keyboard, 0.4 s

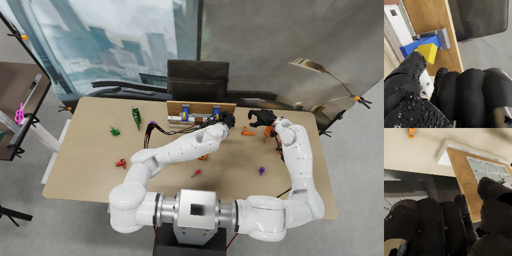R 334 1031 645, -69 72 -1, -5 -6 -100, 28, tips -24 -132 204, -18 -165 198, -21 -125 110, -6 -125 109, 8 -117 98. L 165 990 634, -34 71 61, 83 -8 55, 27, tips -15 125 206, -5 160 198, -19 123 108, -9 124 93, 8 116 92. Camera 1262, 2 86 50, 100 -2 0

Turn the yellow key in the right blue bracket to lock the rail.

R> z3 L> a3 f12 w11 k2 q3 j2 x1
